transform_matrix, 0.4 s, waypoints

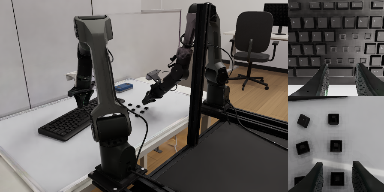R 246 -123 52, 70 13 -70, 18 -98 -1, 30. L 373 139 85, 14 7 -99, 26 -97 -3, 27. Camera -427 667 480, 61 -70 -36, -75 -66 0
right matrix: 0.692 0.179 0.700 0.246 0.121 -0.984 0.133 -0.123 0.712 -0.008 -0.702 0.052; gripper: 0.030
left matrix: 0.956 0.255 0.145 0.373 0.248 -0.966 0.065 0.139 0.156 -0.027 -0.987 0.085; gripper: 0.027

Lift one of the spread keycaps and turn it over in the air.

right matrix: 0.708 0.159 0.688 0.246 0.125 -0.987 0.099 -0.124 0.695 0.016 -0.719 0.025; gripper: 0.031
left matrix: 0.955 0.257 0.146 0.373 0.250 -0.966 0.064 0.139 0.158 -0.025 -0.987 0.085
